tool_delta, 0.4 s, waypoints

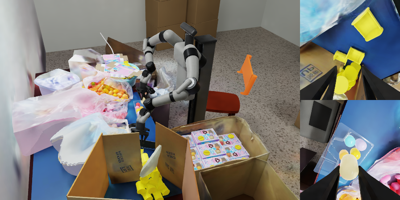R -52 1149 1702, -4 99 -15, -74 -13 -66, 31. L -65 1165 1230, -6 90 -44, 81 30 50, 44. Camera 1296, 0 56 83, 100 0 0

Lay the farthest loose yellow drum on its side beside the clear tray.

R506490514507494518493 L487493542502486501501
